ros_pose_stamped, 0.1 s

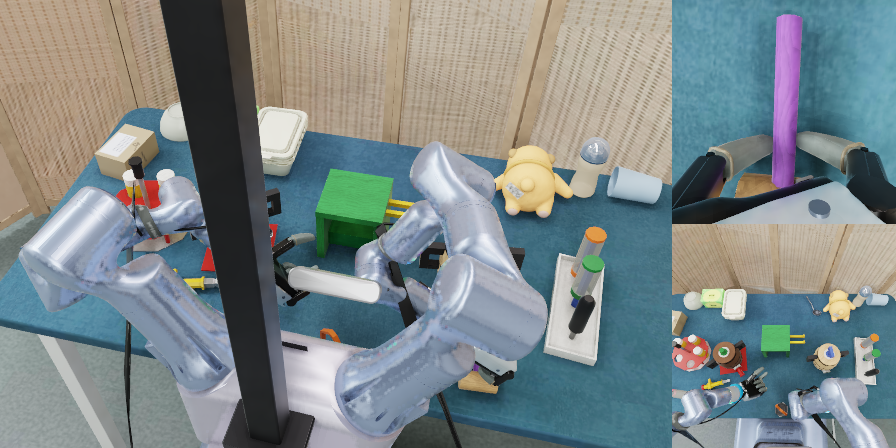R 249 -261 23, 13 16 -98, 14 -98 -14, 15, tips 3 79 129, 5 120 136, -7 87 84, -25 86 81, -44 91 80. L 342 69 117, 77 -64 -2, -11 -10 -99, 68, tips -1 51 138, 0 138 146, 11 83 87, 29 84 82, 48 90 80. Camera -438 -171 1050, 67 17 -72, 24 -97 0
right_pose: {position: {x: 0.2494, y: -0.2613, z: 0.0228}, orientation: {x: -0.993, y: -0.064, z: -0.071, w: 0.076}}
right_gripper: {position: 0.0152}
right_thumb: {thumb_x: 0.0027, thumb_y: 0.0793, thumb_z: 0.1295}
right_index: {index_x: 0.0053, index_y: 0.1196, index_z: 0.1364}
right_middle: {middle_x: -0.0069, middle_y: 0.0868, middle_z: 0.0837}
right_ring: {ring_x: -0.0251, ring_y: 0.0863, ring_z: 0.0808}
right_little: {little_x: -0.0443, little_y: 0.0910, little_z: 0.0801}
left_pose: {position: {x: 0.3417, y: 0.0690, z: 0.1168}, orientation: {x: -0.352, y: 0.623, z: -0.652, w: 0.249}}
left_gripper: {position: 0.0676}
left_thumb: {thumb_x: -0.0007, thumb_y: 0.0513, thumb_z: 0.1376}
left_index: {index_x: -0.0001, index_y: 0.1379, index_z: 0.1461}
left_middle: {middle_x: 0.0111, middle_y: 0.0826, middle_z: 0.0869}
left_ring: {ring_x: 0.0290, ring_y: 0.0836, ring_z: 0.0823}
left_little: {little_x: 0.0478, little_y: 0.0895, little_z: 0.0800}

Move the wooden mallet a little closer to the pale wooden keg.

right_pose: {position: {x: 0.2464, y: -0.2610, z: 0.0151}, orientation: {x: -0.994, y: -0.055, z: -0.070, w: 0.069}}
right_gripper: {position: 0.0000}
right_thumb: {thumb_x: 0.0027, thumb_y: 0.0791, thumb_z: 0.1296}
right_index: {index_x: 0.0053, index_y: 0.1192, index_z: 0.1362}
left_pose: {position: {x: 0.3478, y: 0.0421, z: 0.1137}, orientation: {x: -0.334, y: 0.633, z: -0.656, w: 0.240}}
left_gripper: {position: 0.0751}
left_thumb: {thumb_x: -0.0007, thumb_y: 0.0519, thumb_z: 0.1376}
left_index: {index_x: -0.0001, index_y: 0.1373, index_z: 0.1461}
